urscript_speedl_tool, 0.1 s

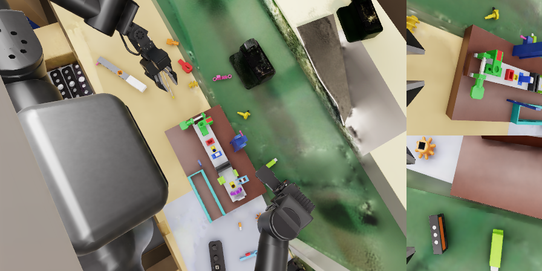R 277 901 -69, 12 99 -5, 73 -5 68, 96. L -121 818 332, 39 81 -44, -75 0 -66, 33. Camera 973, 0 98 18, 100 0 0

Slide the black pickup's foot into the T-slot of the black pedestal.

speedl(in_tool([0.000, 0.110, 0.049, 0.09, -0.39, -0.31]), a=5) # right
rq_move(24) # right
speedl(in_tool([-0.080, -0.013, -0.063, 0.06, 0.13, -0.08]), a=5) # left
rq_move(178) # left
